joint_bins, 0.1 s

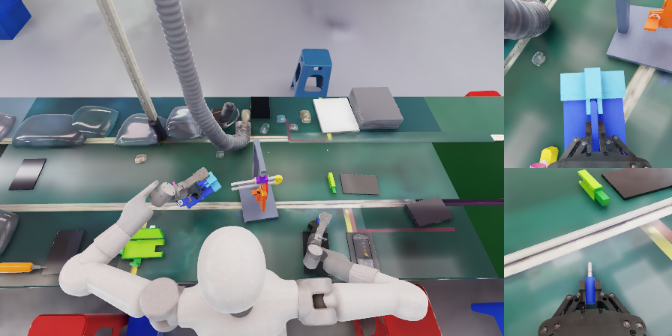R joints 7 76 -59 -122 77 -22 -63, 386 -379 17, 79 -35 -50, -40 -92 0, 12. L joints -76 64 76 -108 -55 48 -21, 499 176 175, 52 -42 -74, -80 -55 -25, 8. Camera -97 -16 1244, 55 -3 -84, -4 -100 2

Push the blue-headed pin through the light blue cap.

128 129 128 128 128 128 128 0 128 128 128 128 128 128 128 0
